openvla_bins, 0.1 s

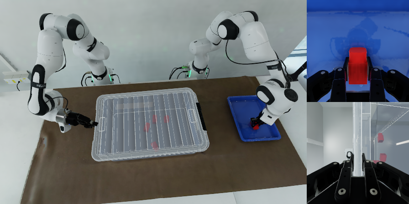R -320 127 946, 97 22 -13, -1 53 85, 18. L 664 151 1103, 0 54 84, -100 5 -3, 32. Camera 1036, 0 -54 -84

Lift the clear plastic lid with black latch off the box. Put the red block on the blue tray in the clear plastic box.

127 128 127 128 128 128 2 127 127 127 128 128 128 1
